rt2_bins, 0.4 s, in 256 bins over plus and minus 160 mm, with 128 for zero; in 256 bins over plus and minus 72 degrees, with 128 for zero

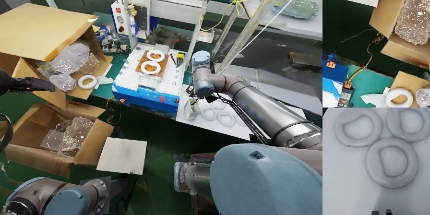R 459 -356 173, -3 -34 -94, -100 7 1, 9. L 368 358 424, 49 -2 -87, 1 100 -2, 88. Camera 73 -1 760, 48 -13 -87, -13 -99 8

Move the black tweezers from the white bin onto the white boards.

0 128 128 146 128 128 128 255 128 128 128 128 128 128 0
